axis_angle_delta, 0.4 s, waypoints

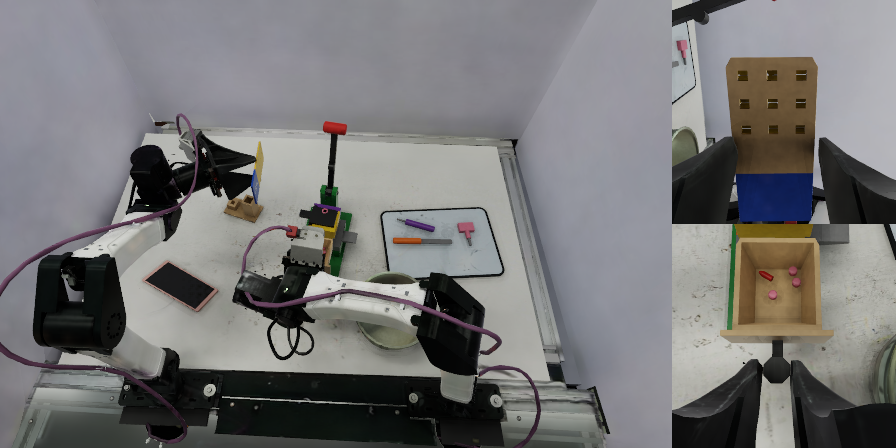R 224 12 141, 84 -14 -53, -16 -99 1, 17. L 385 139 293, 53 -85 -1, 2 0 100, 55. Camera -152 -48 935, 54 1 -84, 3 -100 1

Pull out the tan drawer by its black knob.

right position: -3.2 -5.5 6.3; rotation: -0.69 -0.05 0.72 10.2; gripper: 0.0
left rotation: -0.82 0.57 0.00 0.1; gripper: 1.4
